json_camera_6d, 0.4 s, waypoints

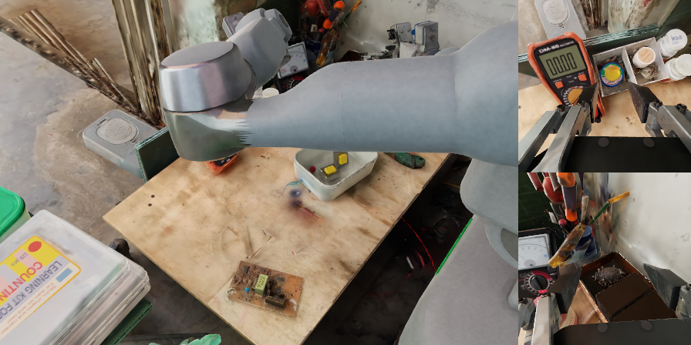R 296 -314 1216, -32 -36 87, 93 -28 23, 81. L -68 -165 1106, -25 26 93, 85 -41 34, 39. Camera 864, -1 -67 -75
{"right": {"position": [0.296, -0.314, 1.216], "rotation": [-0.160, -0.890, -0.427, 0.933, -0.277, 0.230], "gripper": 0.081}, "left": {"position": [-0.068, -0.165, 1.106], "rotation": [-0.470, -0.875, 0.116, 0.846, -0.409, 0.343], "gripper": 0.039}}

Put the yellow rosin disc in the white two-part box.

{"done": true}
